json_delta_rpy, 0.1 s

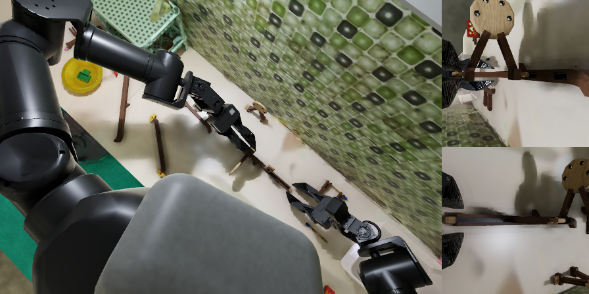R 309 -160 29, 0 71 -71, 100 0 0, 29. L 306 38 125, 1 -86 -50, 100 1 1, 6. Camera 160 37 851, 11 10 -99, 67 -74 0

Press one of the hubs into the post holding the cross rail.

{"right": {"position": {"x": 0.1, "y": 4.1, "z": -3.7}, "grip": 0.32}, "left": {"grip": 0.00}}
